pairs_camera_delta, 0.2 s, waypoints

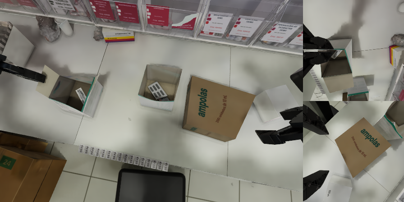R 343 71 505, -10 17 98, 85 -50 18, 94. L -389 -79 601, 52 22 83, 83 11 -55, 5. Camera 704, -1 -34 -94

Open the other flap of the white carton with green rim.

R: position x=+1 y=+1 z=+0 rotation rx=-0.1 ry=+0.3 rz=+0.0 grip=+1 | L: position x=-7 y=-4 z=-9 rotation rx=-0.2 ry=+0.0 rz=+0.0 grip=+17
